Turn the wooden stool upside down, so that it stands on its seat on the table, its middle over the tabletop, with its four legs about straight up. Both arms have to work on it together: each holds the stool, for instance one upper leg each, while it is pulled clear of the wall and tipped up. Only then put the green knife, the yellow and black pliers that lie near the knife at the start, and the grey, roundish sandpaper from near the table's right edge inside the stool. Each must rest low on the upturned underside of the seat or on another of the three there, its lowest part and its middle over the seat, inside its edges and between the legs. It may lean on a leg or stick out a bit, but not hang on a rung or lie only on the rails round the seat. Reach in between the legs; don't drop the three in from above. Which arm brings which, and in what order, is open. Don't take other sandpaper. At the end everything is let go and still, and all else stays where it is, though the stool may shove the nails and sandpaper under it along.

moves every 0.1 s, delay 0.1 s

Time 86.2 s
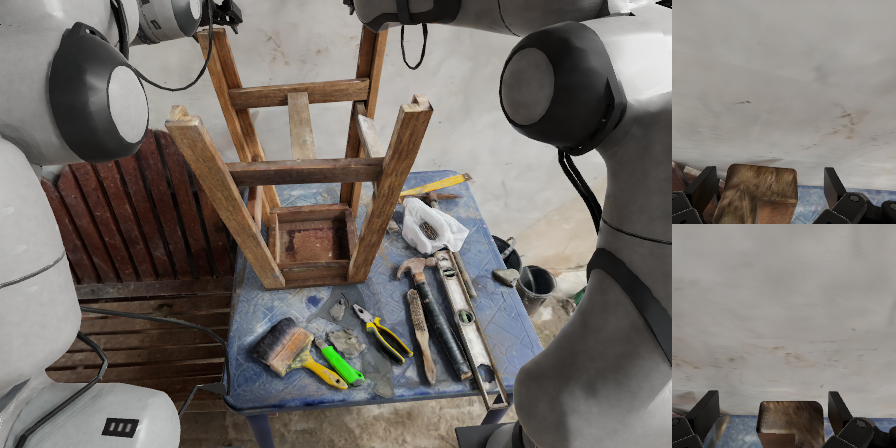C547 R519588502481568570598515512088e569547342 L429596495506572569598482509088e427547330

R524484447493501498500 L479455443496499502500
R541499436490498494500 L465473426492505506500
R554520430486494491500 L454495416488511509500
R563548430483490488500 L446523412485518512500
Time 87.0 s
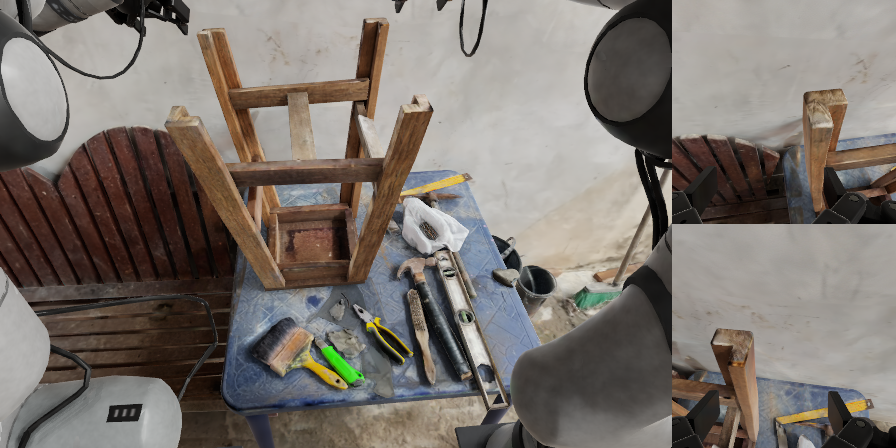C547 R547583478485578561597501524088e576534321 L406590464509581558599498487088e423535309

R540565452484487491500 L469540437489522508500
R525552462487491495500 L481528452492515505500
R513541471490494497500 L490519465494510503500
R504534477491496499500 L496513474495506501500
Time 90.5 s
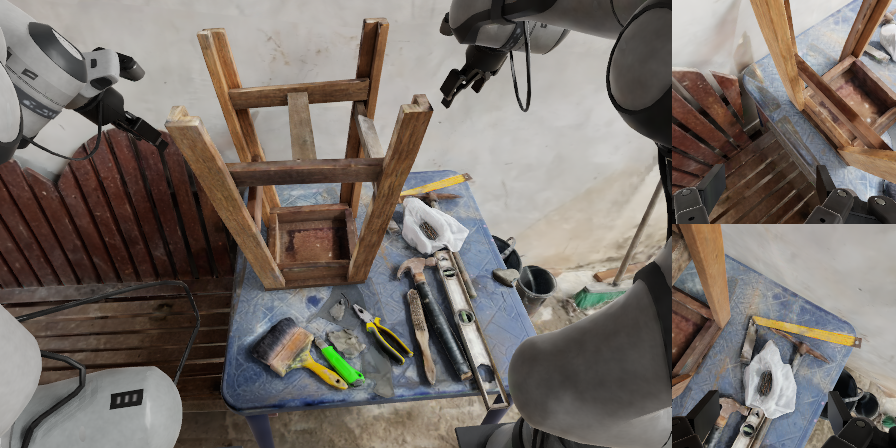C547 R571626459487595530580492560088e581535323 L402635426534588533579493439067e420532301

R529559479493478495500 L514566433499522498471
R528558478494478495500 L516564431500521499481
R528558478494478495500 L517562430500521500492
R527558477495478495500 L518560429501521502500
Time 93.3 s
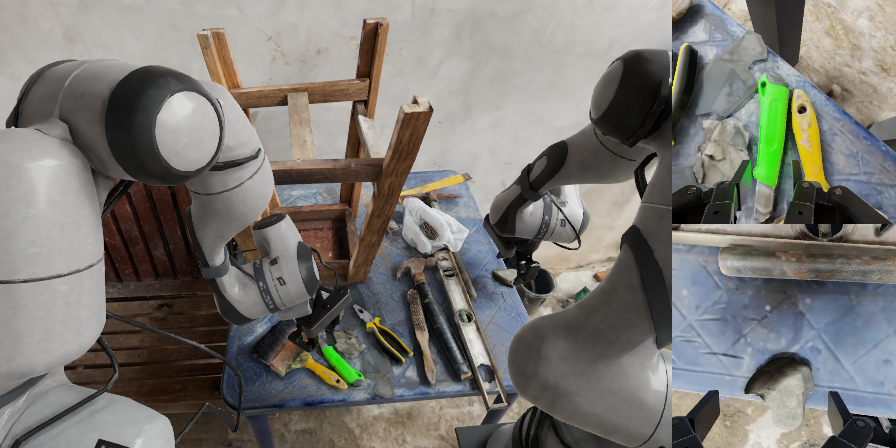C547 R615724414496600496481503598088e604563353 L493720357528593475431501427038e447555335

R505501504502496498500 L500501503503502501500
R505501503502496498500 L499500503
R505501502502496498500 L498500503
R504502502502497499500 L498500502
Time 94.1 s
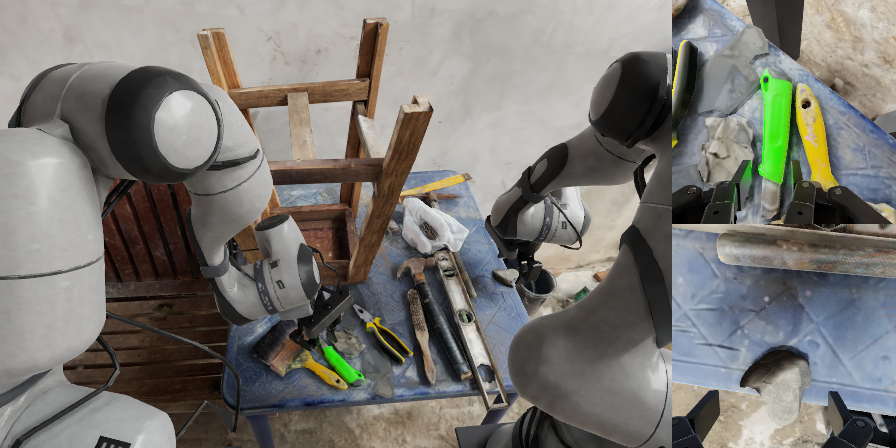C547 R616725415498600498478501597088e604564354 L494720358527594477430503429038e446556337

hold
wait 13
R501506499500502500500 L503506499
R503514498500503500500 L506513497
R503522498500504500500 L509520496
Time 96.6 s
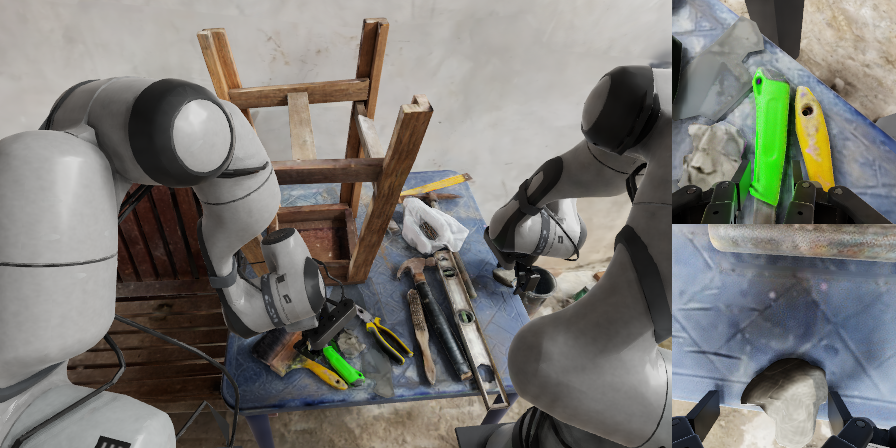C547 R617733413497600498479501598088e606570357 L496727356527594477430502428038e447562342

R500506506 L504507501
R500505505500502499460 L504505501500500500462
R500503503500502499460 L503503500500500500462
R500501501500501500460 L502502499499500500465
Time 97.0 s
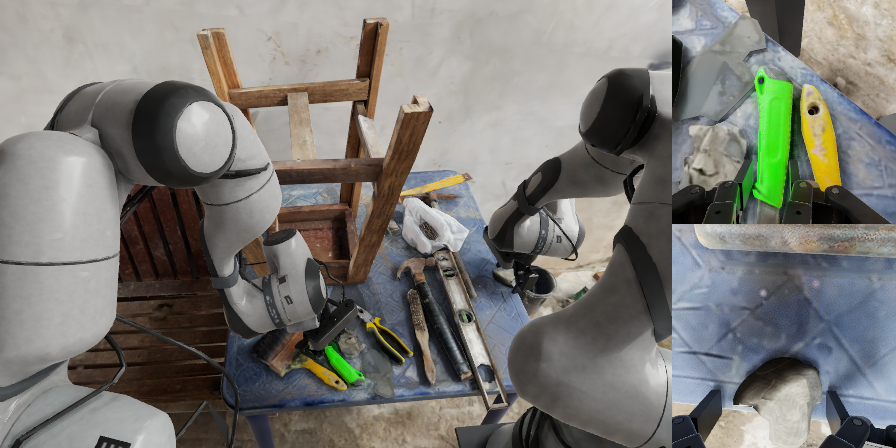C547 R617733415498600499481501598081e606571358 L497728357527594478430503429032e447563342

R501503497499501500460 L500502497499500500471
R500500500500500500500 L500500500500500500500
hold
L500500500500500500514
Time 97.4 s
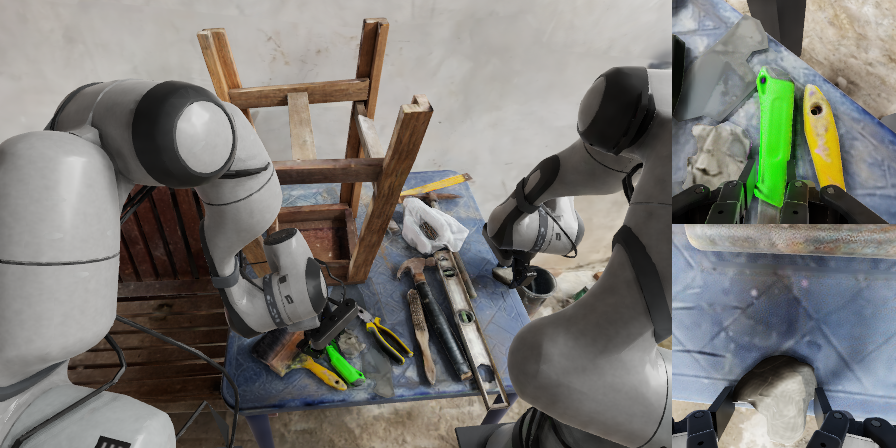C547 R617732416498600500482500598068e605570358 L497728357527594478430503429029e447563342

R500500500500500500514
hold
L501500502500500500493
R500500499500500500495 L501499502500500500486
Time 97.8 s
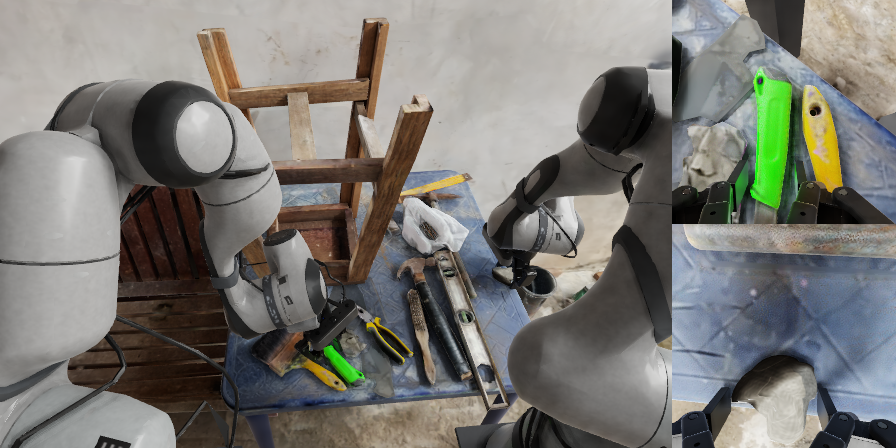C547 R617733416498600500482500598082e605570358 L497728357527594478430503429040e447563342

R500499500500500500486 L501499501500500500489
R500499500500500500487 L498500498
L498500498
L498500498
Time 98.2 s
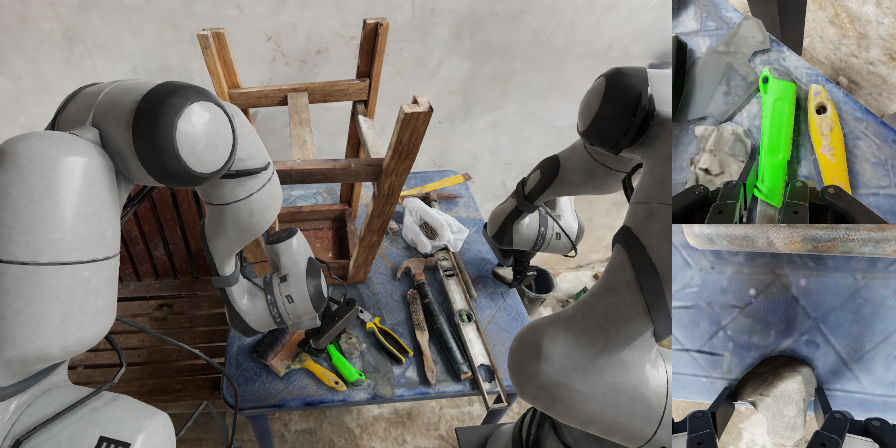C547 R617732416498600500482500598068e605570358 L497728357527594478429504429029e447563342

L498500498
L498500498
L498500498
L498500498
L498500498
L498500498
L498500498
L498500498
L498500498
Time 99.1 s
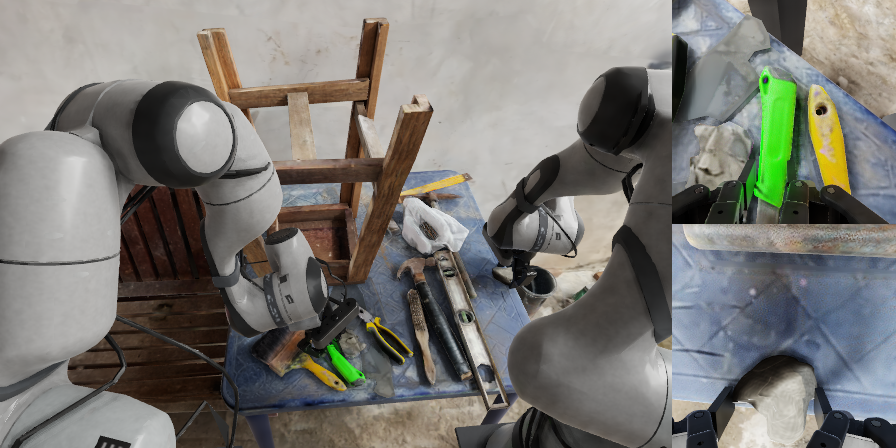C547 R617732416498600500482500598068e605570358 L497728357527594478430504429029e447563342

L498500498
L498500498
L498500498
L498500498
R500495499500500500460 L498495498500500500470
R500489499500500500460 L498489498500500500470
R499475502500500500460 L497475498500500500470
R499461504 L496460499
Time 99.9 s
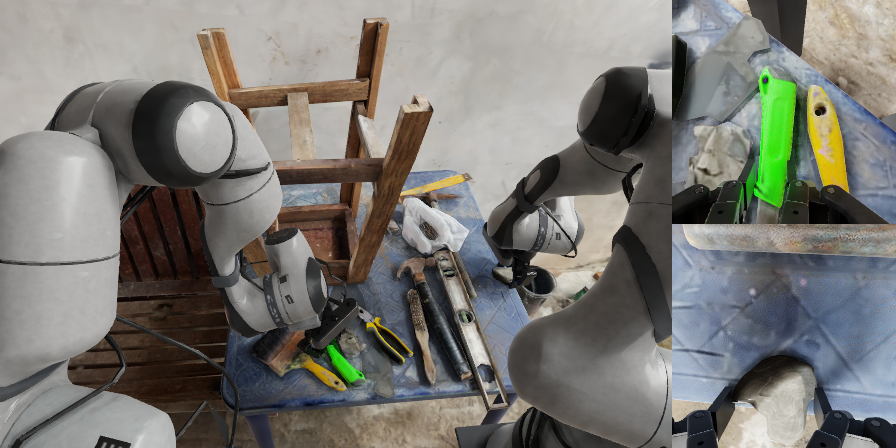C547 R617732416498600500482500598068e605569357 L497728357527594478430503429029e447562341

R499451507 L496449501
R497447506 L496443502
R496454502 L495450501
R496463498 L495459500
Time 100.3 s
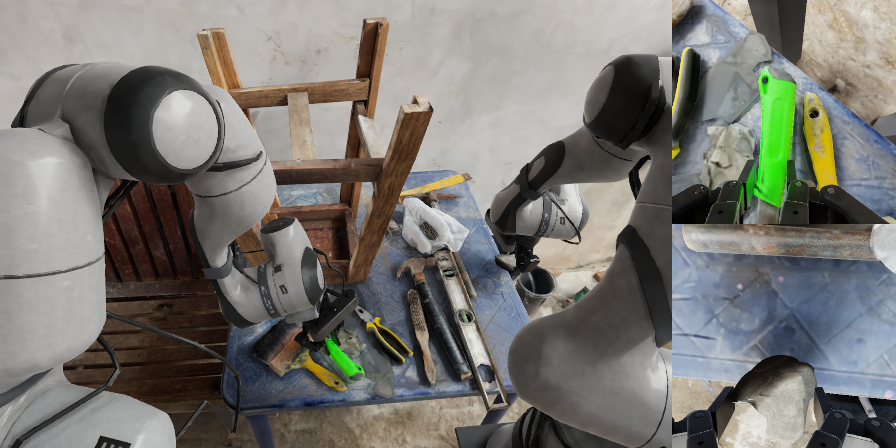C547 R618721422500600501481499598068e603564354 L496717358527594478430503428029e446554335

R496476493 L495472499
R496486491 L497481498
R496491490 L499487499
R496493490 L500490500
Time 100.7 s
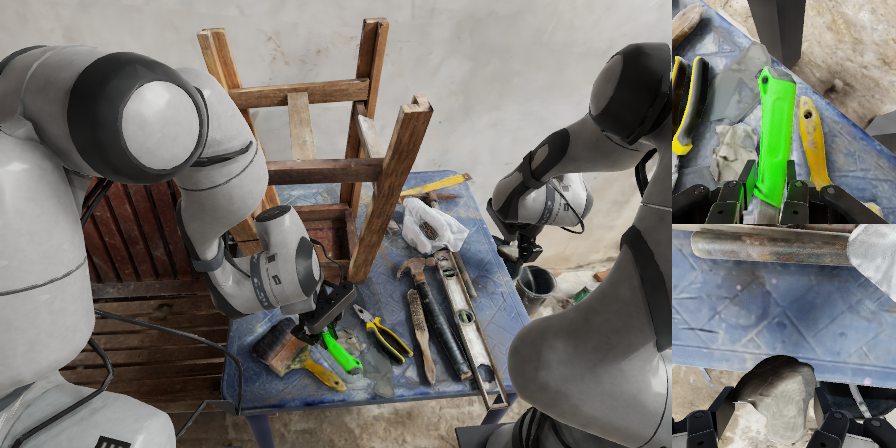C547 R618717423500600501481499598068e602560352 L495712357526594479430503428029e445549330

R496492491 L501490501
R496492491 L502490502
R497492493 L501491502
R499493495 L501493502
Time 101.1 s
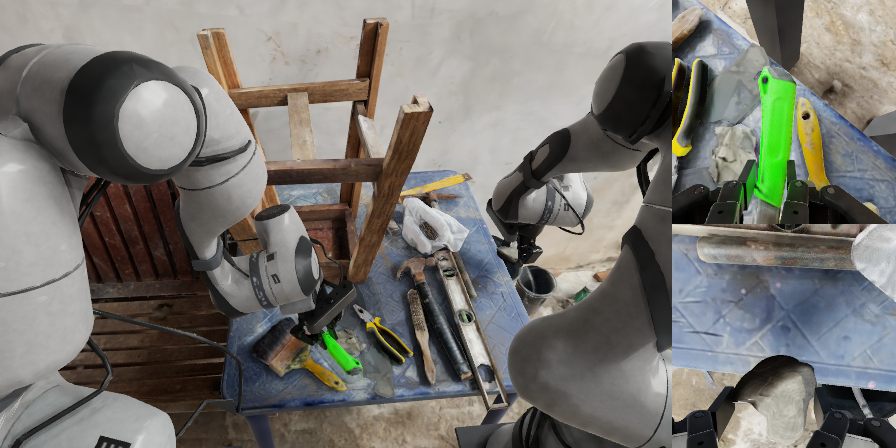C547 R617716421499600500481500598068e602560351 L495711357527594478430503429029e445548329

R499495497 L500496501
R499498498
hold
hold
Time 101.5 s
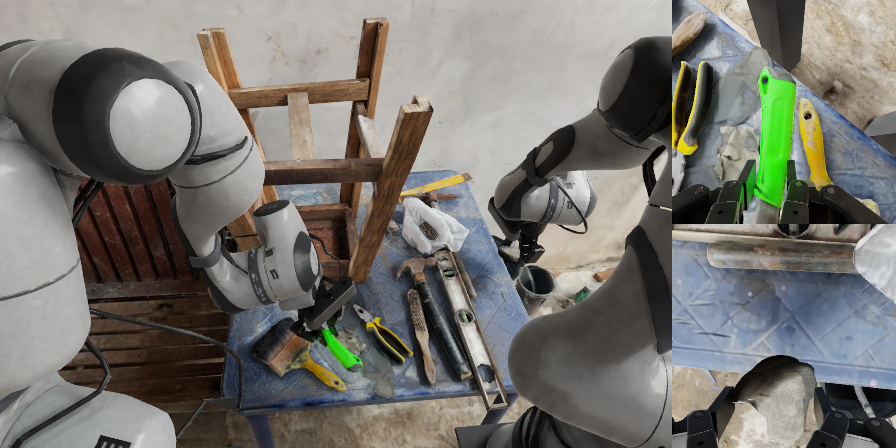C547 R617714420499600500482500598068e603558350 L495709357527594478430504429029e444547328

R500502501
R501501502
R501501502
R501501502
R501501502
R501501502
R501501502
R501501502
R501501502
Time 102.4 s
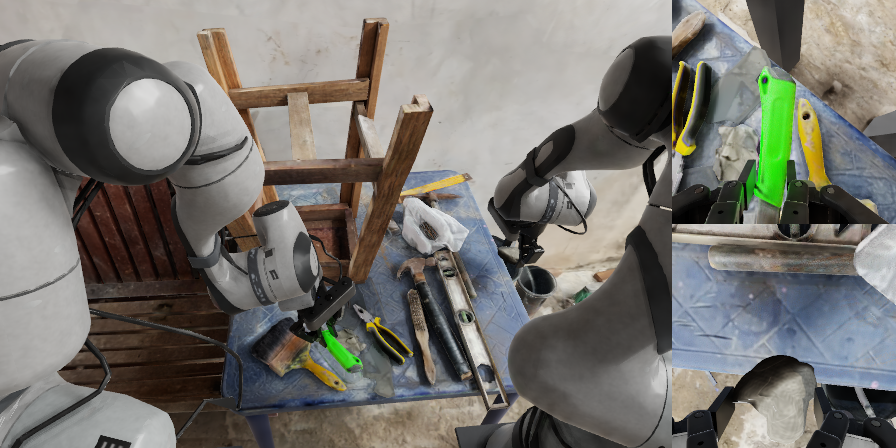C547 R617714420498600499482500598068e603558350 L495709357527594478430503429029e444547328

R501501502
R501501502
R501501502
R500502501
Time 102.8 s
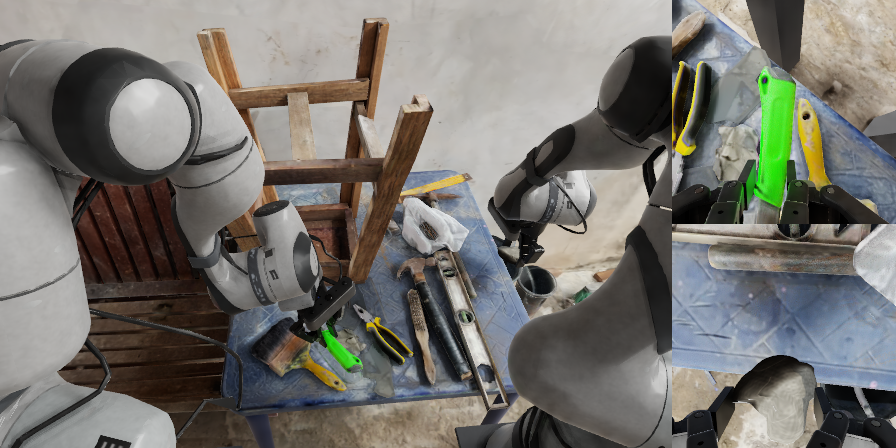C547 R617714420498600500482500598068e603558350 L495709357527594478430503429029e444547328

R500502501
R500502500
R500502500
R500502500
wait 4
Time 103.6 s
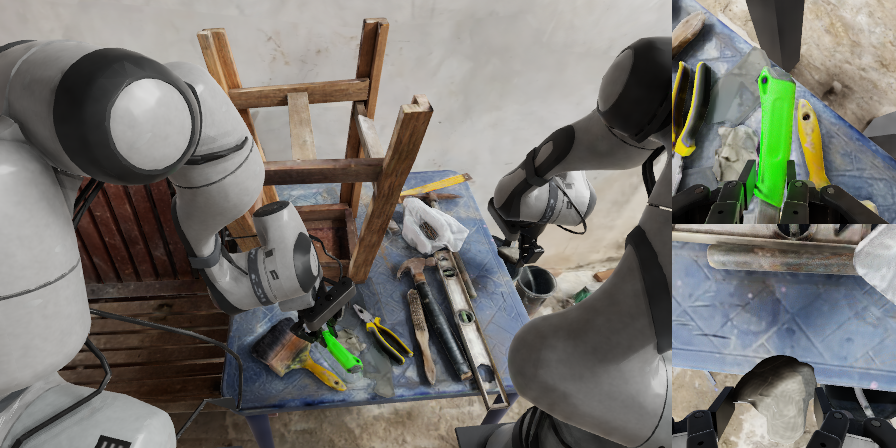C547 R617715420498600500482500598068e603558350 L495710357527594478430504429029e444547328

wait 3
L498498505501495502490
L496496511501489503490
L494493519502481505490
L491491524503475507490
L490488527504471508490
L491485527505469507490
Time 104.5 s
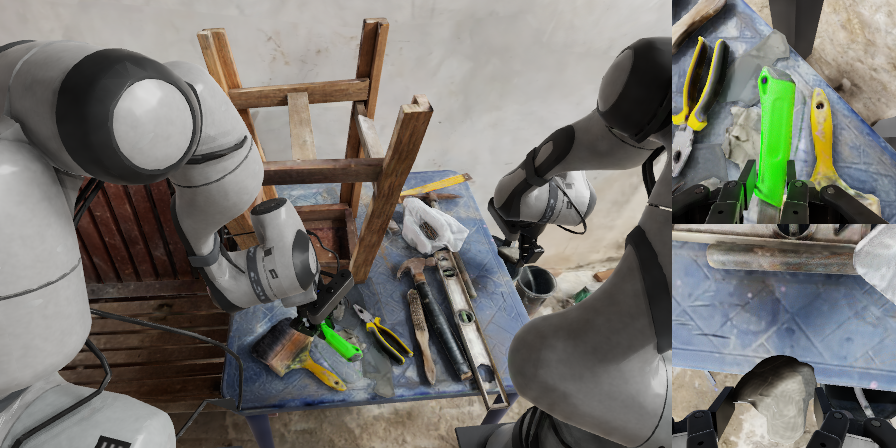C547 R617715420498600500482500598068e603559350 L492709364526596485444502417029e445547327

L493483527505468506490
L493482527506468505490
L491483527506467505490
L491483528506467504490
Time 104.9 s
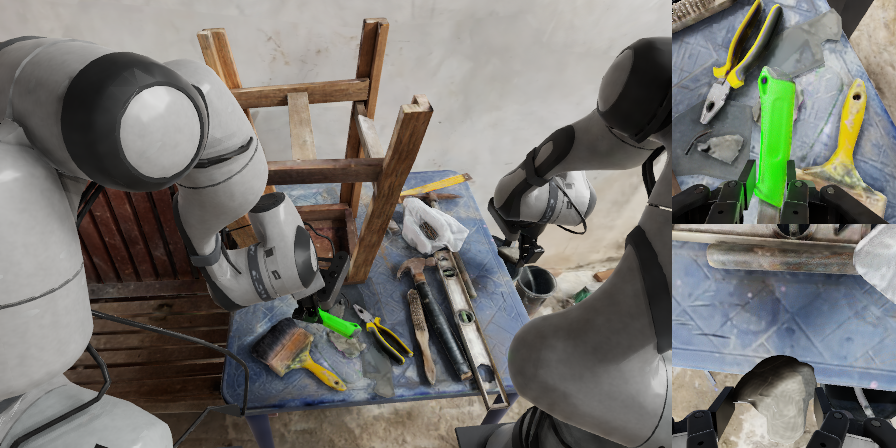C547 R617715420498600500482500598068e603559350 L490707373523597498470505405029e447546325

L491484528506467503490
L492484529507467501490
L492484530507467500490
L492485531507467499490
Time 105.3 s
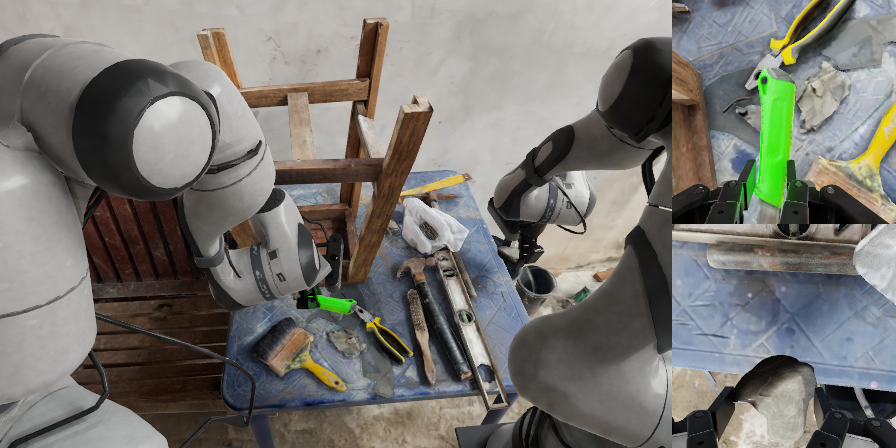C547 R617715420498600500481500598068e603559350 L486704382519598511500511401029e450546324

L492486532508467498490
L492488533508467498490
L492491535508468497490
L493494536509468496490e506512512
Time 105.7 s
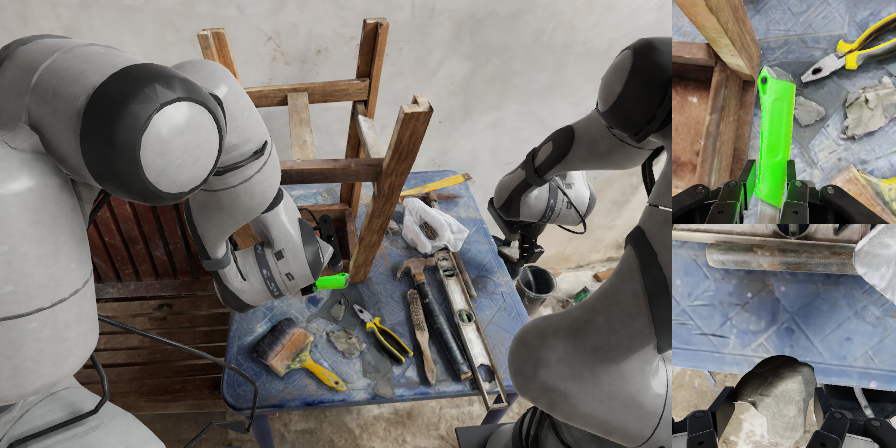C547 R617715420498600500482500598068e603559350 L484700391516596522526518405029e451547324

L493497540510468496490
L493500542510468495490
L493507549511471495490
L493513555513474496490
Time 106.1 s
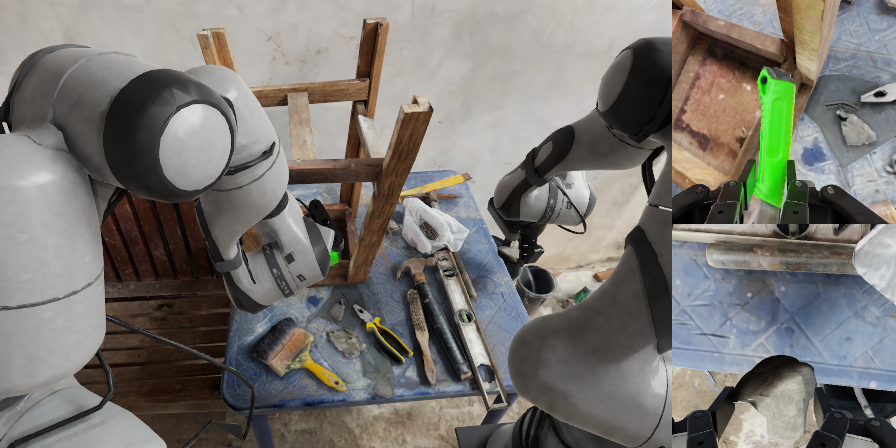C547 R617715420498600500482500598068e603559350 L481699405510592538554527420029e453552329

L494521557512480499490
L496527556511486502490e529548529
L497529553510490504490e536548521
L498526551510492505490
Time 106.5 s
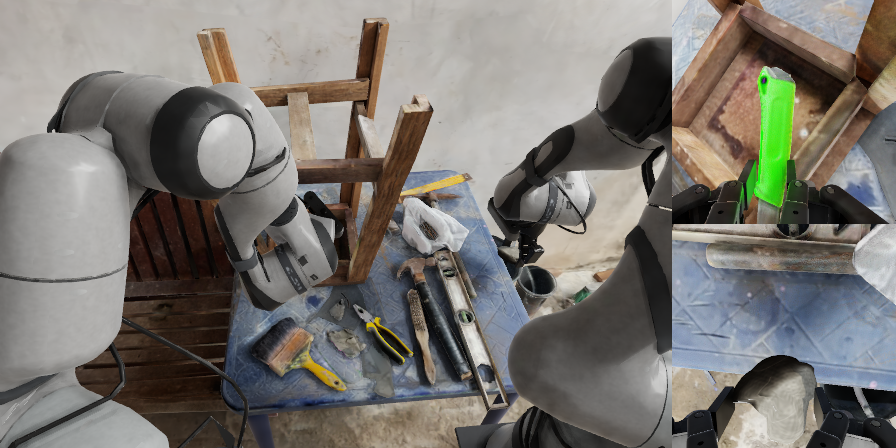C547 R617715420498600500482500598068e603559350 L478704418504588547564534431029e455561337

L498521547510494505490
L497518545509495505490
L493515541508495504490
L491514538508495504490
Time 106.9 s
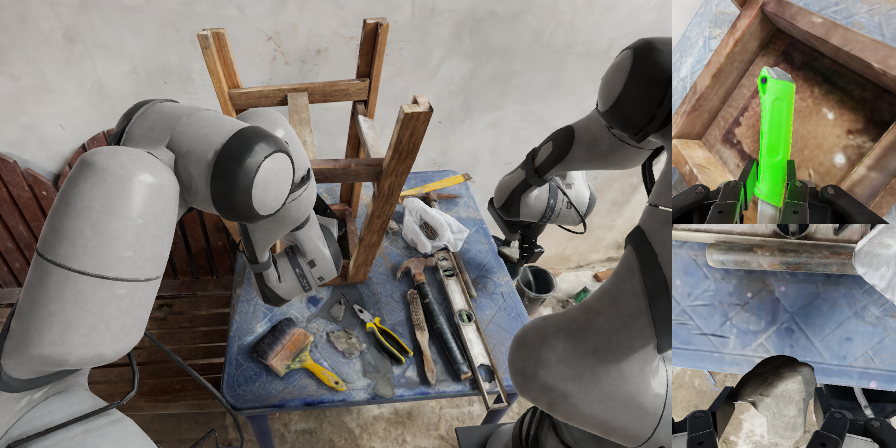C547 R617715420498600500482500598068e603559350 L476711430498585553565542436029e462572342

L491514532507495503490
L493515528506496502490
L496516522505496502490e519528502
L497516519505497501490e518527500
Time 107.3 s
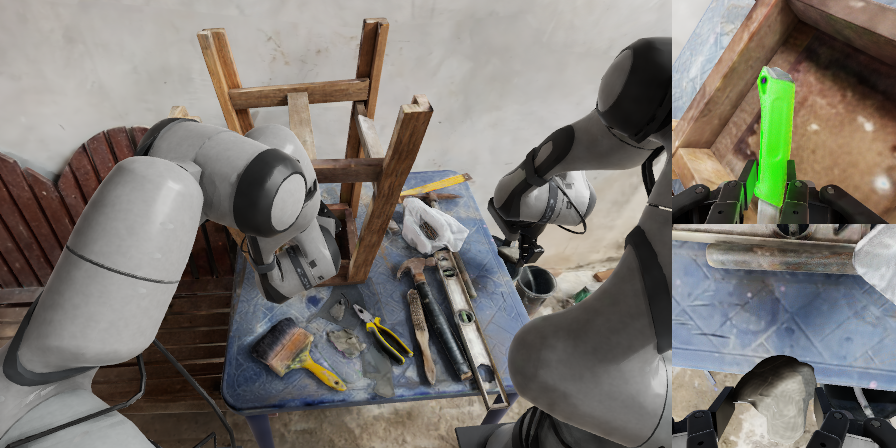C547 R617715420498600500482500598068e603559350 L472718439494582556565546440029e465582345

L500514515504498501490
L503513511503498500490
L504507508503498500490
L506501507
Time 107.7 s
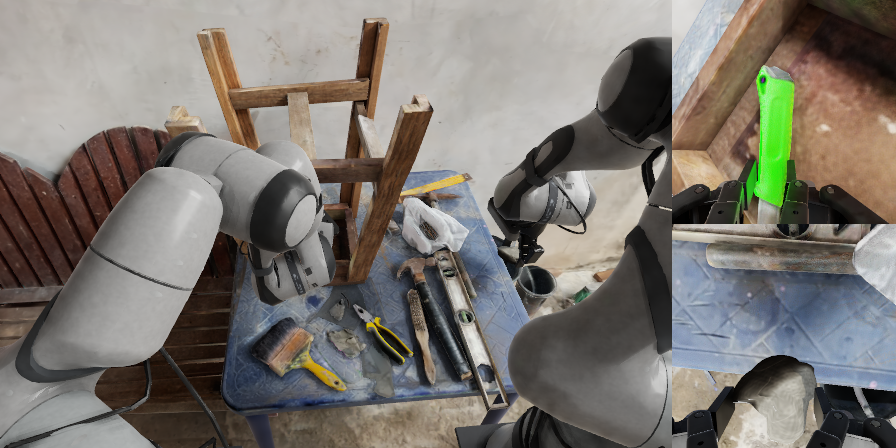C547 R617715420498600500482500598068e603559350 L471722442492581558565549442029e467587346

L505500504
L505500503
L504500502
L504500502
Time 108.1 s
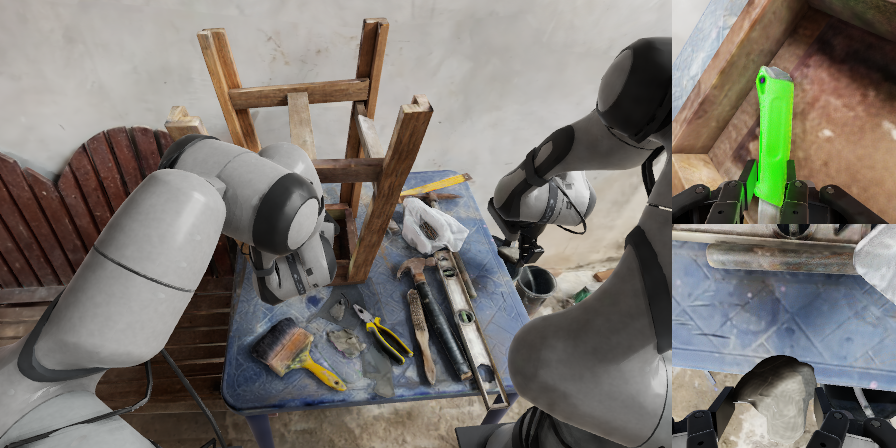C547 R617715420498600500482500598068e603559350 L471722442492580559565549442029e468588346

L504500502
L504500501
L503500500
hold
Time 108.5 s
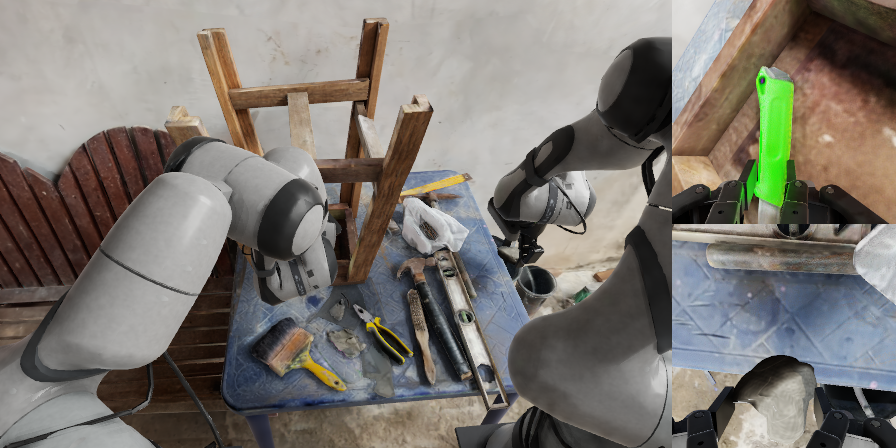C547 R617715420498600500482500598068e603559350 L472722443491580560566550443029e470589345

hold
hold
hold
L499500500499500499518
L500500500499500499518
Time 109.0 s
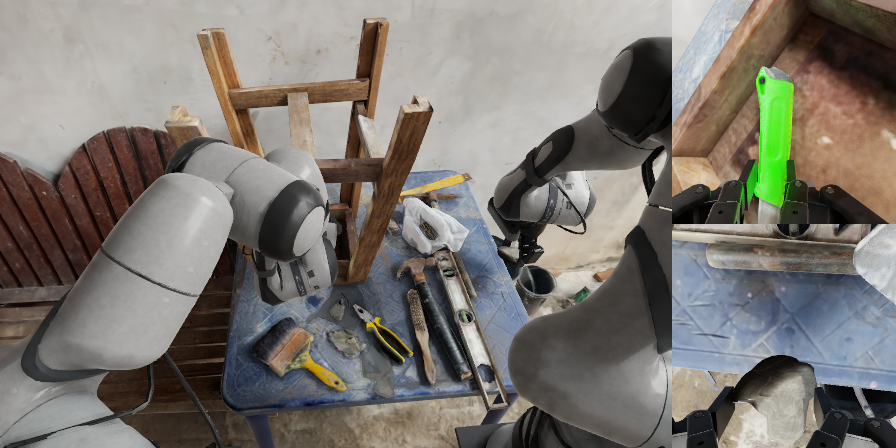C547 R617715420498600500482500598068e603559350 L472722443491579560566550444029e470589345

L499500499499500499518
L499499499499500500511
L501495495
L502489493
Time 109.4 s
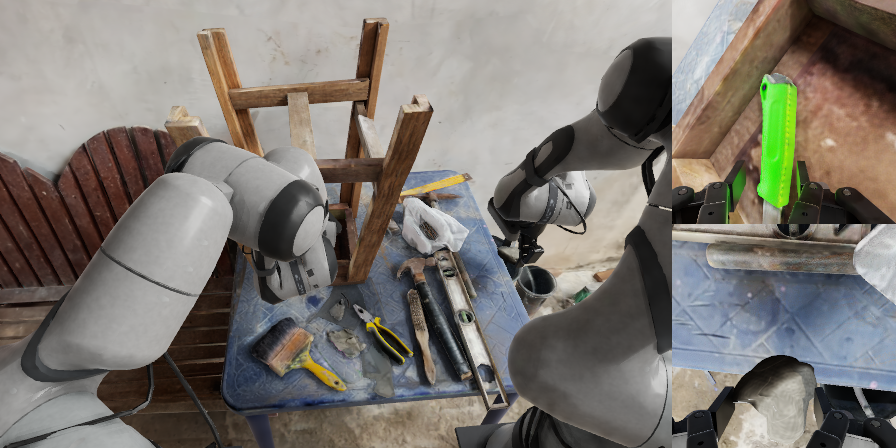C547 R617715420498600500482500598068e603558350 L472722444491579560566550444047e470589345

R485498493500503501490 L506479485497501499500
R471496485501506502490 L509468477496501498500
R449492473501510504490 L513462462495502497500
R433487465502512506490 L517460450493503495500e492438475
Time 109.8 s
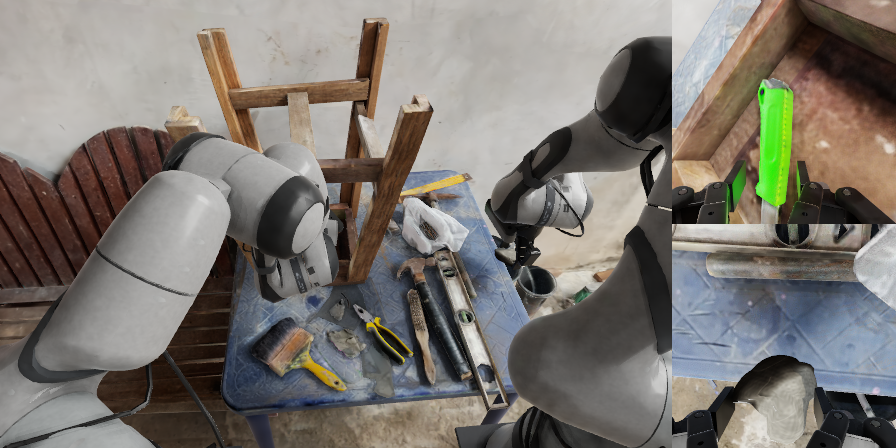C547 R613716419497600500484499599068e601558350 L474719442493580559566548442047e470585344

R424482459502514506490 L518460436491506493500e477431476
R422479456502515506490 L517460427490508491500
R423478454502516506490 L515457417489511489500
R424478455502516506490 L513453412490513487500
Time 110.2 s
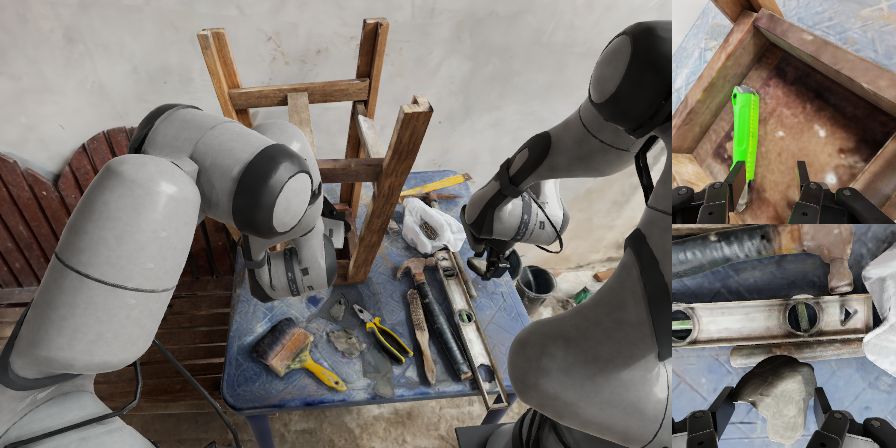C547 R587713407490599504500496600068e595552346 L484711425505586551565536433047e462569339

R425479456501516506490 L506450410492515487500
R425480458501517506490 L498450408493516488500
R425481460501517506490 L477462410493515494500
R425481462501517507490 L460474413494514498500
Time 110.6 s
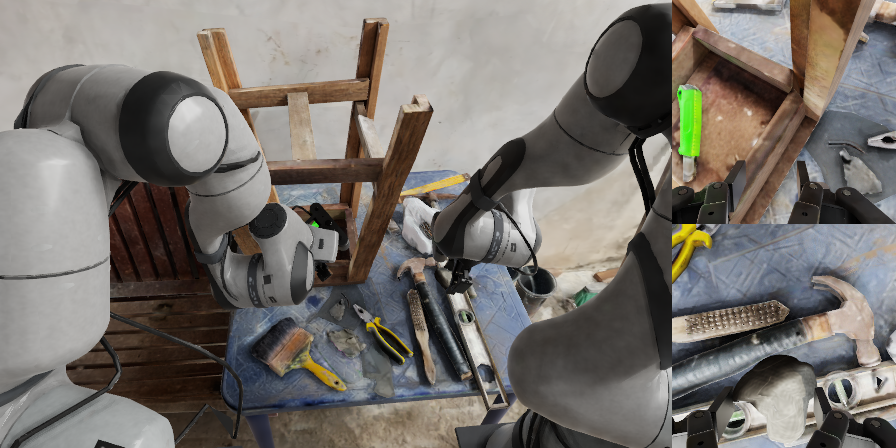C547 R566710396484599506514496599068e589547342 L488702403523589540558521422047e445556337

R424482464501517507490 L440491426494510505500
R424482466501517507490 L430502437494508509500
R424483469501517507490 L423509453495506513513
R422484471502517507490 L419511465496506515513
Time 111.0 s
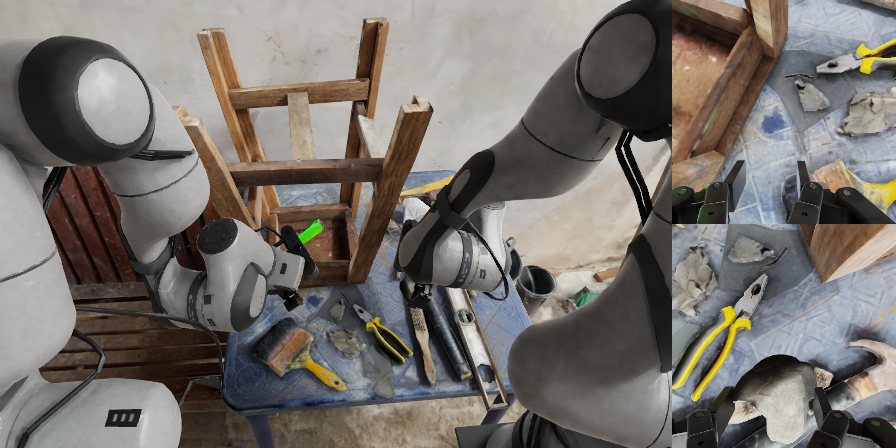C547 R539706383478597511533497594068e581545340 L468703379522593529549515414049e430548331

R419485474502518508490 L415507477497506516524
R416487476501518508490 L412502484498506515514
R413490481501519509490 L411493492500505514525
R410491486500520510490 L411485497501505513516e485482475
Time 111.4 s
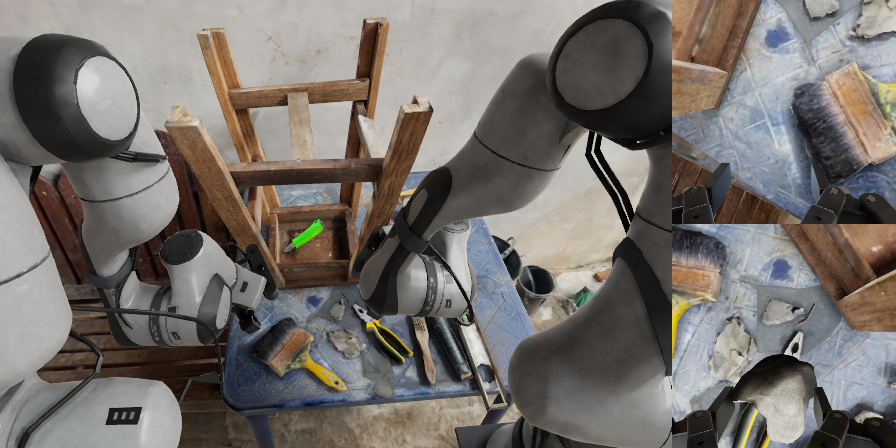C547 R517701375474595518549497587068e570545340 L443708373509597524545518412073e426546329

R407494500501521511490 L418478502502504510515
R406496511502522512490 L425473505503504509507
R422503538503520510490 L441473506503504507500
R440510561504519507490 L453475505503504505500
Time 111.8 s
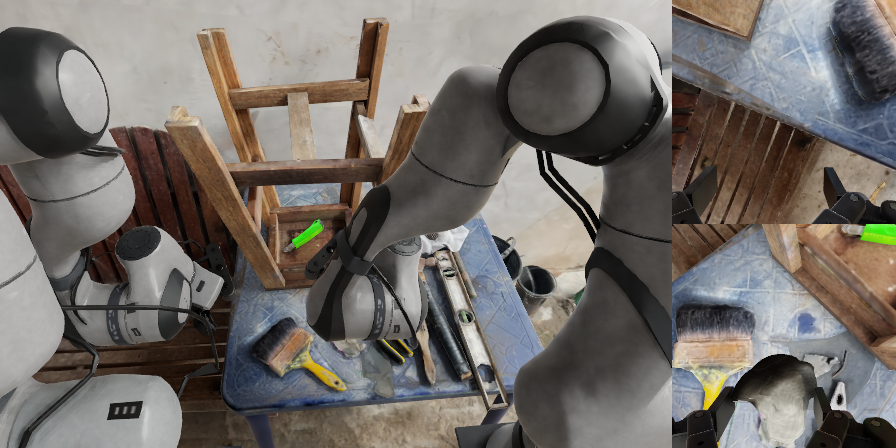C547 R492698374469591526565500576068e556549340 L419705374500597525542522412088e421544325

R463516580505517504490 L473480503503504503500
R478520589506515502490 L486485501502503502500
R485521585506511501490 L494489500501503502500
R488522579505509501490 L498491499501503502500
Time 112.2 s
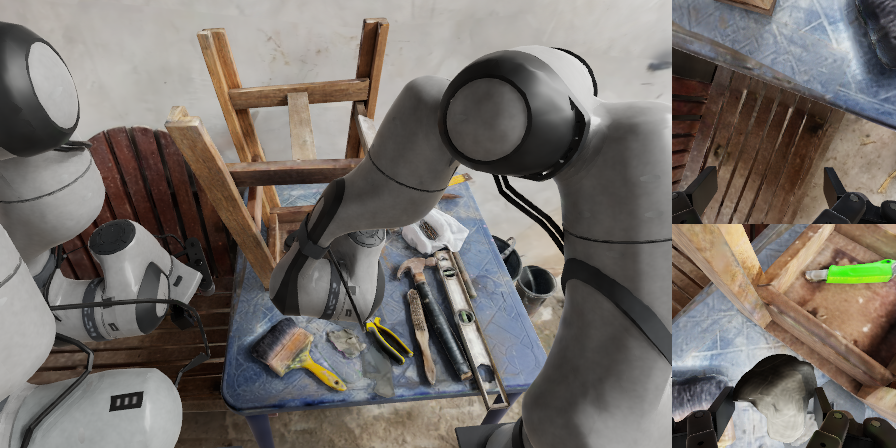C547 R485700397472588538577496564068e546557343 L413702375499597526542524412088e418541321

R487522570505507501490 L498491500501503502500
R487521564504506500490e473534510 L498491500501503502500
R487522558504505500490e473534508 L498491500501503502500
R487521554504505501490 L498493500
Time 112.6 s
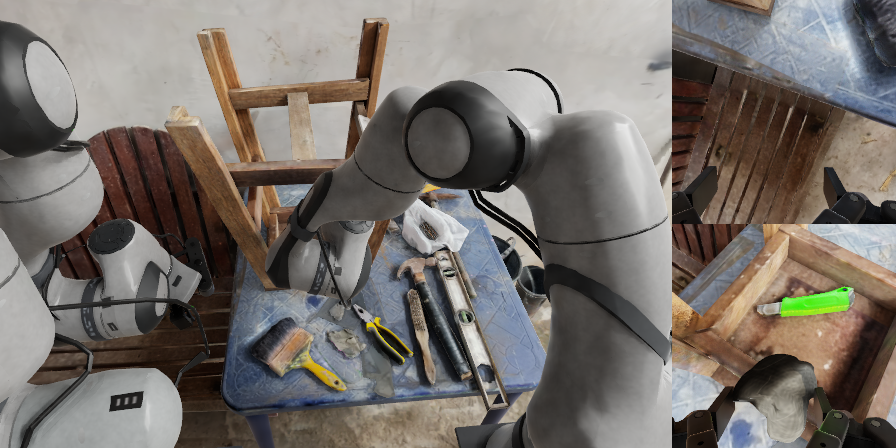C547 R486704415476586545581492558068e541564346 L413701375499596526540524412088e418541320

R487522547504506502490 L498496500
R490525544504506502490
R492528539504506502490
R493531535504506502490e481541509
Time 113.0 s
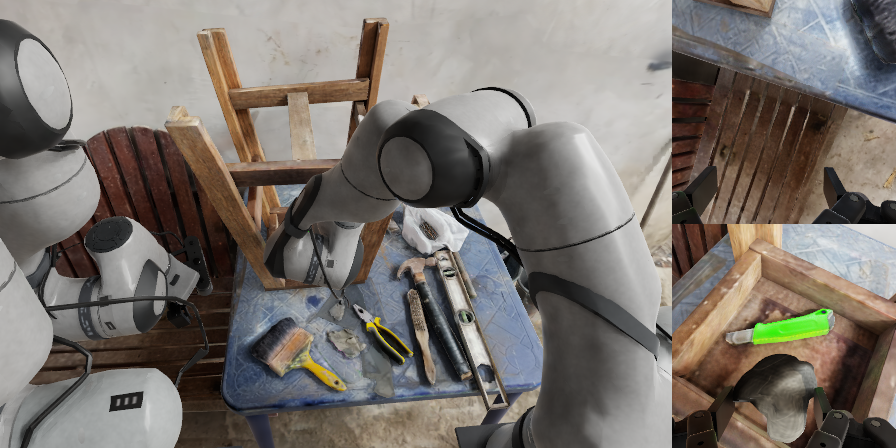C547 R485709429479583551584489553068e535573348 L412699375498596527538525411088e419539318

R493532530503505502490e482540508 L500502500
R492532525503504501490
R491532520503502501490
R491530517
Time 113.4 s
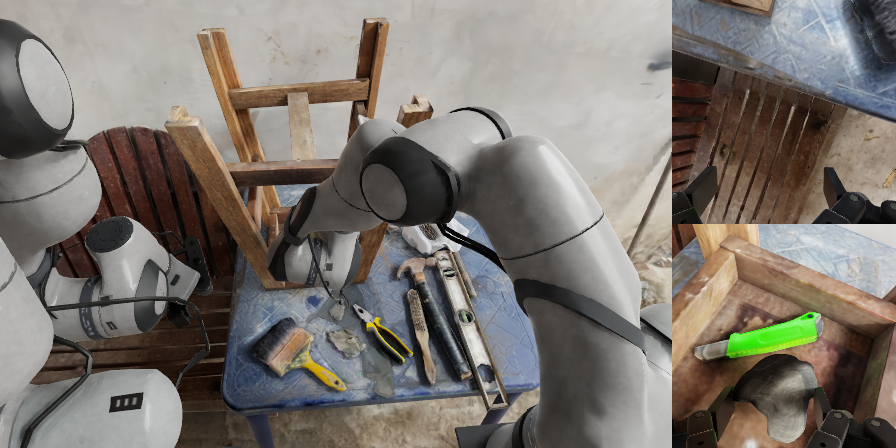C547 R486716435482582554587488548068e532581350 L412699375498596527538525411088e419539318

R492527515
R493525513
R493518511
R493513509
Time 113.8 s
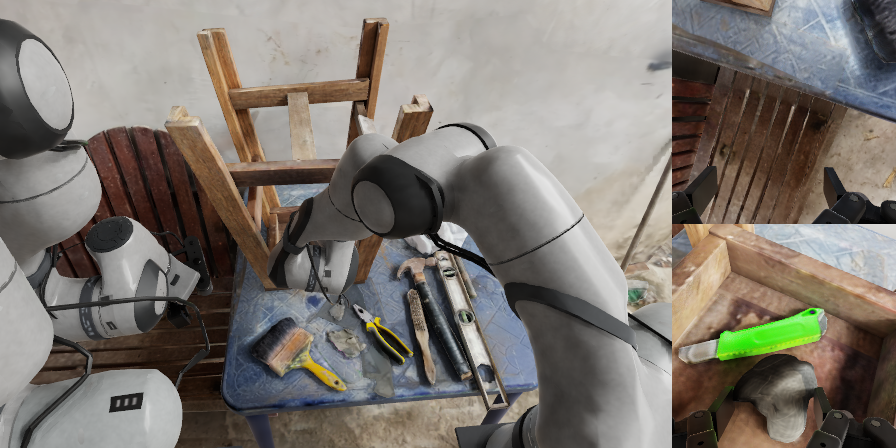C547 R485722437482581555587487547068e530587351 L412699375498596527538525411088e419539318

R494508508
R494506506
R495506506
R495506505
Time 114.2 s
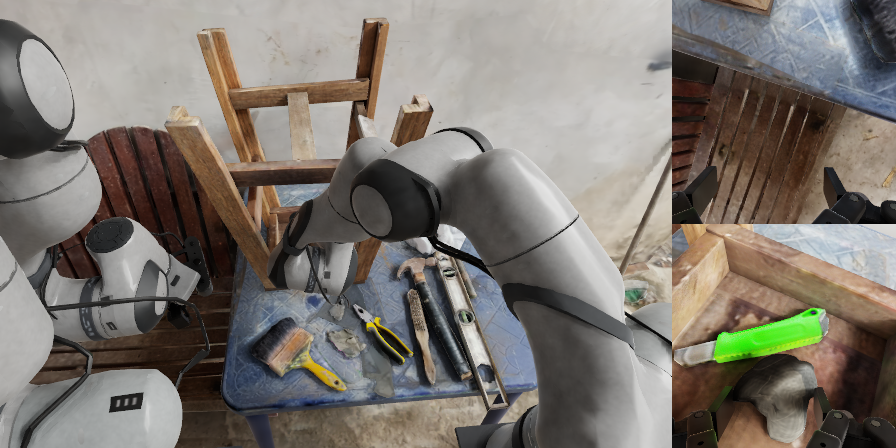C547 R485722438482581556587487547068e530589352 L412700374498596526538525411088e419540318

R497507504 L500500502
R498506503 L500500502
R499505502 L500500502
R499504501 L500500502
